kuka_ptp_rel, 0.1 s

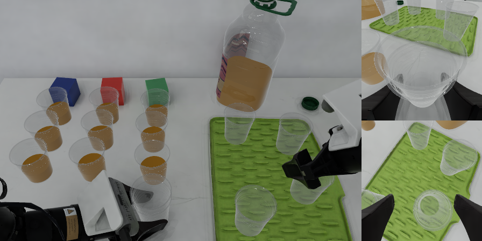R joints 9 84 -46 30 28 -44, 334 -197 111, 49 28 -83, 49 -87 -1, 86. L joints -16 110 -25 53 -59 -12, 282 70 31, 41 -80 -44, -89 -45 -1, 52. Camera 27 19 511, 70 0 -71, 0 -100 0

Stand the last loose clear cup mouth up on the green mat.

R: PTP_REL {A1 3.39, A2 1.89, A3 -3.83, A4 0.49, A5 4.00, A6 -2.34}
R: GRIP(86.3)
L: GRIP(50.2)
